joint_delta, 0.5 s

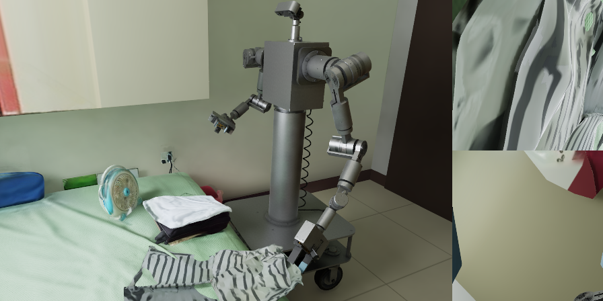R joints 88 -71 63 74 -47 54 21, 290 -199 433, 38 92 5, -76 34 -55, 55. L joints -66 -94 66 -70 -125 8 36, 252 538 96, 73 26 -63, 61 16 77, 81. Camera 855 1408 923, -33 -88 -34, -94 35 0

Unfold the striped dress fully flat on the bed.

R500500500500500500500501 L544510564394459405497501
